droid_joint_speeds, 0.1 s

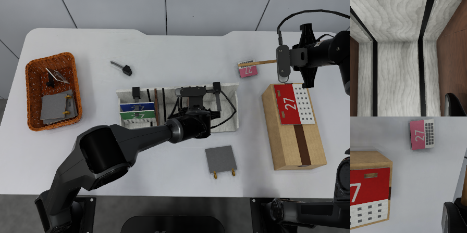R joints -8 89 -80 6 54 -109, 405 -331 286, 49 5 -87, 86 12 50, 16. L joints -62 125 -86 42 49 -91, 316 -59 102, 50 4 -86, 8 -100 0, 23. Camera -5 3 877, 37 -1 -93, 0 -100 1

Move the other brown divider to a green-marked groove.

[0.00, 0.00, 0.00, 0.00, 0.00, 0.00, 1.00, -0.12, -0.24, 0.05, -0.09, 0.16, 0.08, 0.76]
